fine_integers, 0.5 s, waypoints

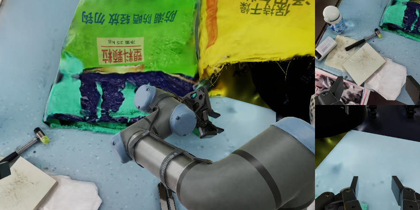R 521 -359 90, -11 -75 -65, -99 15 -1, 50. L 378 267 435, 50 0 -86, -2 -100 -1, 87. Camera -9 -7 1196, 50 -14 -85, -27 -96 0
52128,-35886,8972,15572,-18173,7296,4967,37814,26652,43525,-30299,313,-8169,8721

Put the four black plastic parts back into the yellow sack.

47416,-28078,9341,7630,-22021,3396,5045,37815,26652,43524,-30299,312,-8169,8724
